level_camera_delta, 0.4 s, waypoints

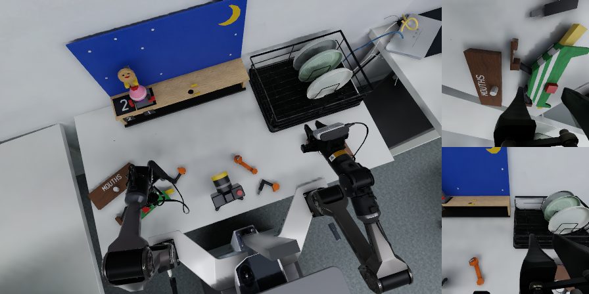R 284 811 301, -28 47 84, 94 -2 33, 29. L -281 990 109, -23 96 -13, 71 7 -70, 64. Camera 1080, 0 96 28, 100 0 0

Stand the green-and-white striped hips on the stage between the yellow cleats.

R500500500500500500501 L500514478487503501501
